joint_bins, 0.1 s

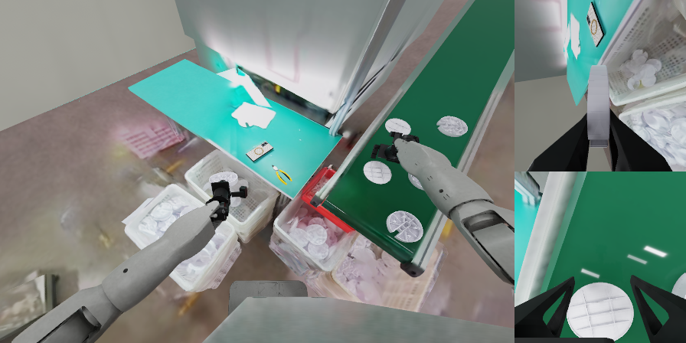R joints -35 -43 37 51 -73 -45 -21, 710 -566 73, 40 -19 -90, -35 -94 4, 89. L joints 4 44 -42 -106 -44 46 18, 541 216 108, 82 7 -56, -56 -4 -83, 22. Torso joints -135. Base. Camera 159 62 816, 53 1 -85, 0 -100 -1

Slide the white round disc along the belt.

127 130 130 123 130 130 132 252 128 128 128 128 128 128 128 0 128 128 128 128
